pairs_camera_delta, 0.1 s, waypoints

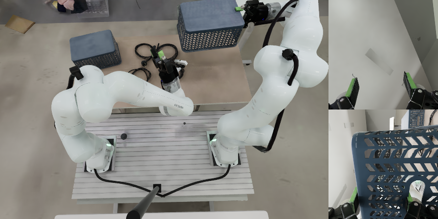R 351 -472 847, -99 12 -3, 2 38 93, 73. L -40 -271 758, -39 -72 -57, -46 -38 80, 82. Camera 988, -2 -37 -93

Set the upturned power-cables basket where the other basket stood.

R: position x=+32 y=+14 z=+35 rotation rx=+0.0 ry=-1.2 rz=-2.8 grip=-40 | L: position x=-19 y=-2 z=+5 rotation rx=-4.1 ry=+3.7 rz=-4.2
